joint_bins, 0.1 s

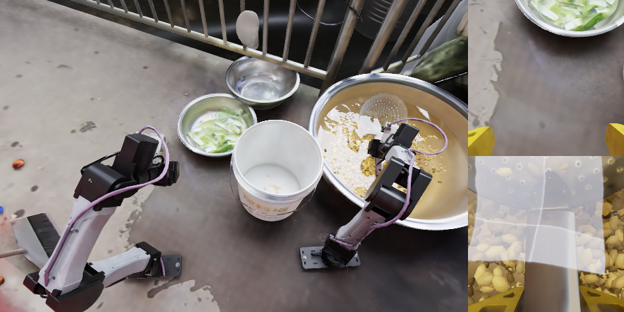R joints -38 104 68 -14 -11 -14, 385 -573 23, 60 -23 -76, -35 -94 0, 30. L joints -32 63 89 -79 -14 -17, 219 218 259, 62 -11 -78, -18 -98 0, 71. Camera -146 8 896, 52 0 -85, -5 -100 -3

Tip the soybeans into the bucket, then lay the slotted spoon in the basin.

128 128 128 128 128 128 0 128 128 128 128 128 128 192
